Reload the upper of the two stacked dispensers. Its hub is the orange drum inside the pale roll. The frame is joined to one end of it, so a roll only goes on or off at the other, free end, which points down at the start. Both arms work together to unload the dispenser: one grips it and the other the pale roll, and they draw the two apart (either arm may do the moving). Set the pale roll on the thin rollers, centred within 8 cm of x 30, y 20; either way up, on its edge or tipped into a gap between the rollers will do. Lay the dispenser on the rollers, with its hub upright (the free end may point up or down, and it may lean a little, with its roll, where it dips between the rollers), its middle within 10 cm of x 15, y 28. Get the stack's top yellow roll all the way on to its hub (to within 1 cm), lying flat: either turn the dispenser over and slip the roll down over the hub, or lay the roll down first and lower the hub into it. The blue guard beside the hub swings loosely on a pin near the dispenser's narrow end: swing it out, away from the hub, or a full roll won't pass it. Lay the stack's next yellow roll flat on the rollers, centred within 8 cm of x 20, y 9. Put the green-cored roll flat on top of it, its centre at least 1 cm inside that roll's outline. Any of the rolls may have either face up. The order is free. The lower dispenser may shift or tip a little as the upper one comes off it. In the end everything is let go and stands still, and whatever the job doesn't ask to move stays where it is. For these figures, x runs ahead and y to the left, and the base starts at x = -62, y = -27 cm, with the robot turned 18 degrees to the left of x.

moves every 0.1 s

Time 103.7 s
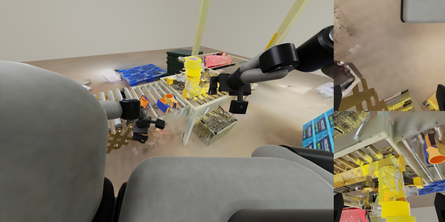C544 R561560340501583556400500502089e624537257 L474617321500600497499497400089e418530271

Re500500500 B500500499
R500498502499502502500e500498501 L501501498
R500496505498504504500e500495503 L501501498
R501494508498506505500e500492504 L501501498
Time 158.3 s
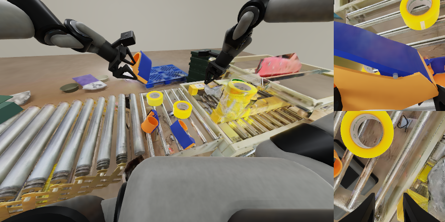C544 R553555360478596518573504569027e594496280 L466543356559572537517534407082e423497249

R535471503498518498500
R534478502498516498500
R527485501498512499500
R528489500499512499500e496489494
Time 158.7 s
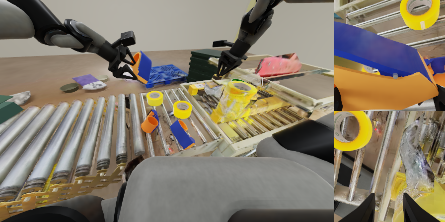C544 R566547361483597519585504552027e594493278 L466543356559572537517534407082e423497249

R533491499499514498500e495487493
R531491499499512498500
R529493499499511499500
R535497498498513499500
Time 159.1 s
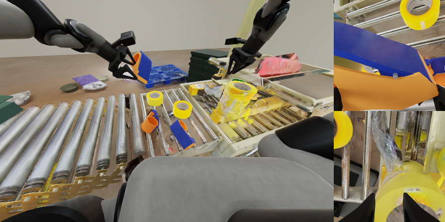C544 R579545361489597521593503537027e593490276 L466543356559572537517534407082e423497249

R537500497498514499500e495490496
R535499497499513499500e492488496
R533496498499512499500
R527496499499510499500
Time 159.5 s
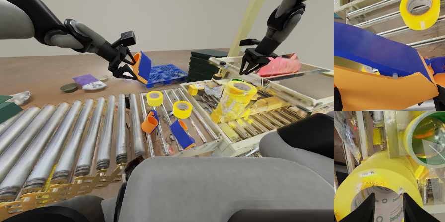C544 R592545361494598520598502521027e592488275 L466543356559572537517534407082e423497249

R520499498499508500500
R516501497498507500500e494495501
R517501497498507500500e493495502
R516500498499506500500
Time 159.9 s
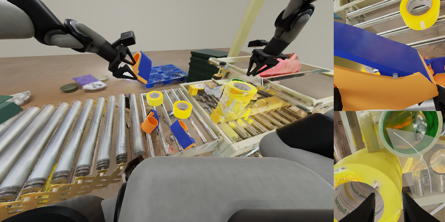C544 R601545360497598519600502509027e590487276 L466543356559572537517534407082e423497249

R512498501500504500500
R511499500500504500500
R510501499499504500500
R509502498499503500500
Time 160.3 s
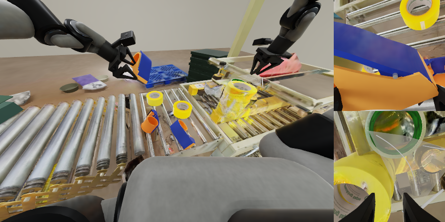C544 R605544361498598520600501505027e590488277 L466543356559572537517534407082e423497249

R508501498499503500500
R509502497499504500500
R509502497498504500500
R505502498
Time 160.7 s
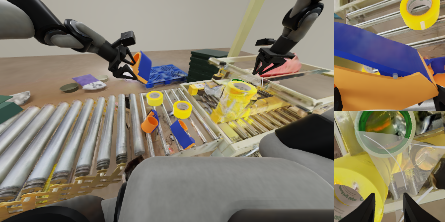C544 R608544360499598520600501501027e590488277 L466543356559572537517534407082e423497249

R501501498
R499501498
hold
R500501498
R499501498
hold
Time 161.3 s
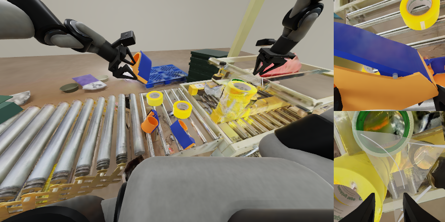C544 R608544360499598519600501501027e590488278 L466543357559572537517534407082e423497249

hold
B503502500
B507505500
B511508500
B514510500
B515511500
B516512500
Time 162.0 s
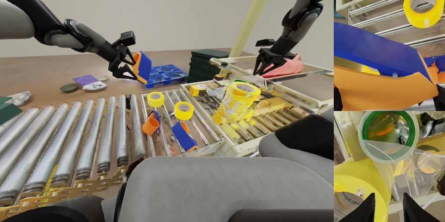C544 R608542360499598519600501500027e590485278 L466540357559572537517534407082e423494249

B516512500
B516512500
B516511500
B516511500
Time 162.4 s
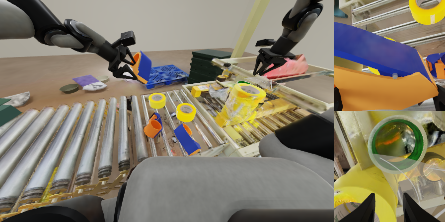C544 R607545361499598519600501500027e589488279 L465543358559572537516534407082e422497251

B515511500
B515512500
B515512500
B516512500
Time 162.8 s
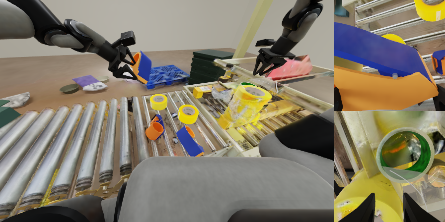C542 R606544364499598519600501501027e588488282 L464543360559572537517534408082e422497252

B516511500
B516511500
B516511500
B512509500
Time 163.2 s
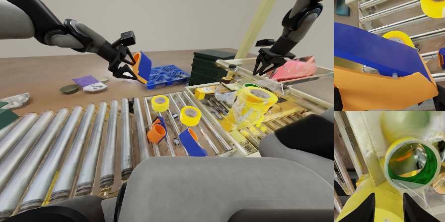C544 R607543362499598519600501501027e590487280 L466541359559572537517534407082e423496251

B508506500
hold
hold
hold
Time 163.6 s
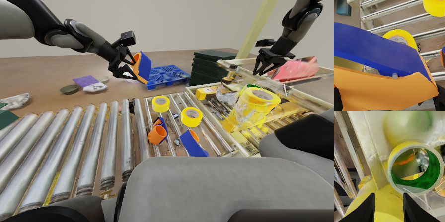C544 R608546359499598519600501500027e590489277 L467544357559572537516534407082e423498249

hold
R501502501
R501505501
R501507502
R503507502
R503507502
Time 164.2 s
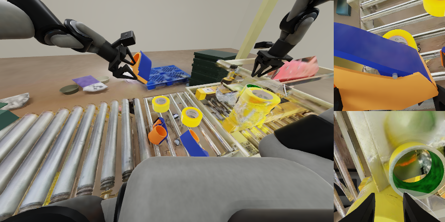C544 R608548359498598519600502500027e590490278 L467544356559572537516534407082e423498249

R503507502
R503507503
R503508502501500499500
R502508502
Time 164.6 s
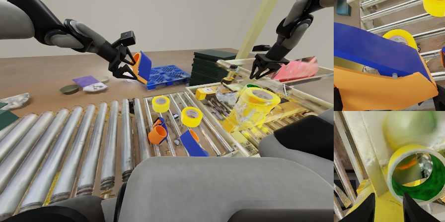C544 R608551360499598519600501500027e591490278 L467544356559572537516534407082e423498249

R502507502
R502505503
R503507502
R503508502
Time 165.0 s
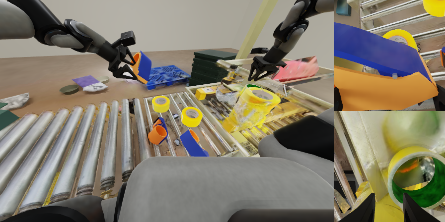C544 R608554361499598519600501500027e591491278 L467544356559572537516534407082e423498249

R503506502
R502506502
R502507502e505503500
R503508502e504503500
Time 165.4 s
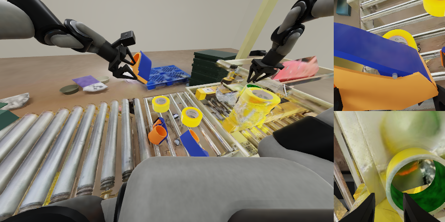C544 R609556361499598519600501500027e591492279 L467544356559572537516534407082e423498249

R502508503
R501507503
R501507502
R500508502
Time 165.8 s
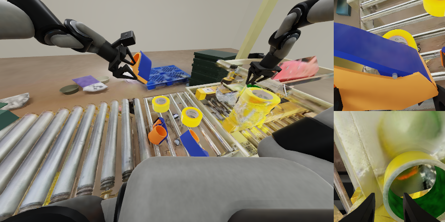C544 R609559362499598519600501500027e591492280 L467544356559572537516534407082e423498249

R499508502e503511499 Le501507498
R500510502e505511499
R501509502 L500502499
R500507503
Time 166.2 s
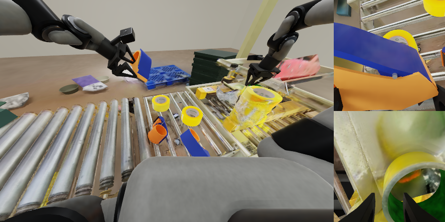C544 R611560363499598518600501500027e593492281 L468541357559572537516534407082e425497250

R500506504e503513499 Le501509498
R499509504e505512499
R499507503
R501507502
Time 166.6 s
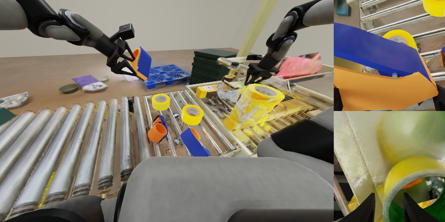C543 R610558364499598518600501500027e593492282 L468537358559572537516534407082e425495250

R501506503
R500509502
R499506502e506507499
R499503502502500500479e506505498
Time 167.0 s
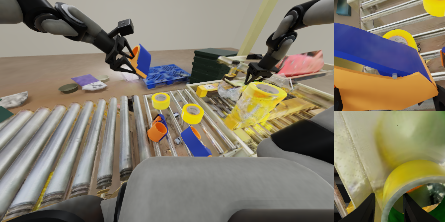C544 R613558367499598518600501501021e596492285 L470535359559572537517534407082e428495251

R500502501501500499479
R501501501501500499491e504500499 Le500499500
Re505497499 Le499495500
Re504495499 Le499493500
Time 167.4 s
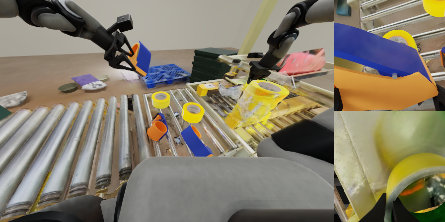C544 R613557367500598519600500501005e596492284 L470533359559572537517534408082e428494251

Re502494500 Le499493500
R500496501e501494500 Le499493500
R499493501e501493501 Le499493500
R499490502
R499490502 L500497501
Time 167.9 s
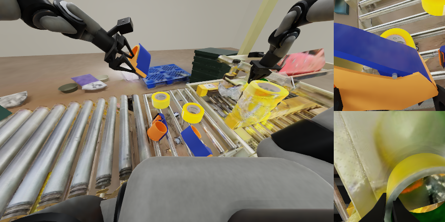C544 R613555367499598519600501500005e596492284 L470534359559572536517533407082e429494251

R498490503 L501496501
R498491502 L500498501
R499493502
R499496501
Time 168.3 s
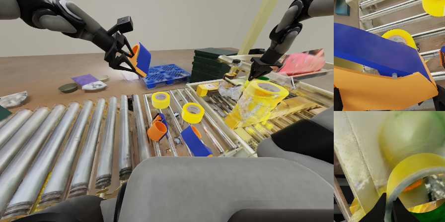C544 R612553367499598520600501500005e595491285 L470534359559572537517534407082e429494251

hold
hold
hold
hold
hold
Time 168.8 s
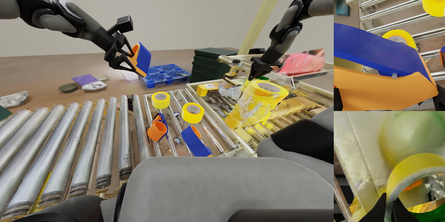C544 R612553367500598520600500500005e595492285 L470534359559572537516534407082e429494251

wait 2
R489495509500493500500
R477492518500487500500
R480493515500489500500
R480494507499489500500
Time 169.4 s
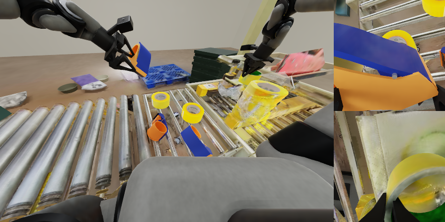C544 R605550373497598519599500515005e593493288 L470534359559572537516534407082e429494251

R473491505499486500500e495497501
R476491504500489500500e496497500
R476495498500489500500
R473496493500487500500
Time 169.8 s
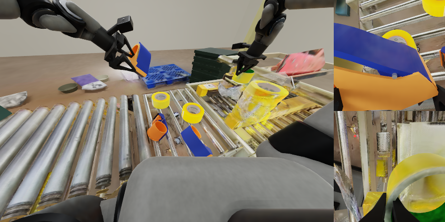C544 R595548372494598517595501531005e592492287 L470534359559572537516534407082e429494251

R473493496501488501500
R475495494502486500500
R475503489501483500500
R469510484500482501500
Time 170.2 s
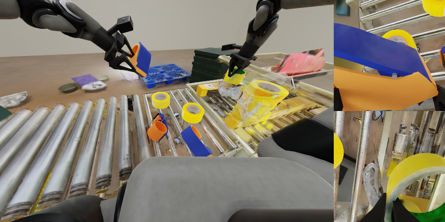C544 R583550368490598515586501551005e593489283 L470534359559572537516534407082e429494251

R472510484501483501500
R483506490502488501500
R483506490502489500500
R477508487502485500500
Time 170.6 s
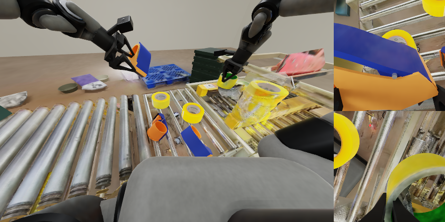C544 R575554363487598513575501566005e597490280 L470534359559572537516534407082e429494251

R479507489501487500500
R482507489501489501500
R476510486502486501500
R479509487501488501500
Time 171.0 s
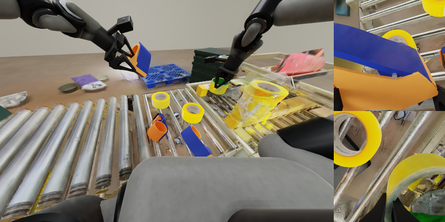C544 R566559356485598509562502579005e600490277 L470534359559572537516534407082e429494251

R482508490502488500500
R476509488502485500500
R478510487500488501500
R481509488501488501500
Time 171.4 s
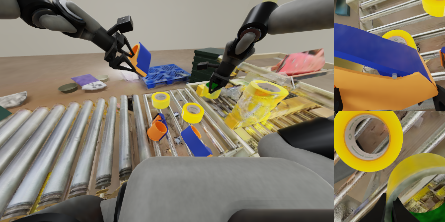C544 R558563352484598508548500588005e600491277 L470534359559572537516534407082e429494251

R476511486501485501500
R479511486500488501500
R482512488500489501500
R479514487500486501500
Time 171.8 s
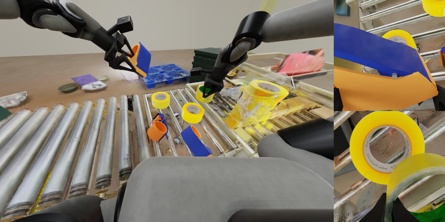C544 R550567347482598506531500595005e601492277 L470534359559572537516534407081e429494251

R480512487500488501500
R486513492500494500500
R487512495500497500500
R488513494
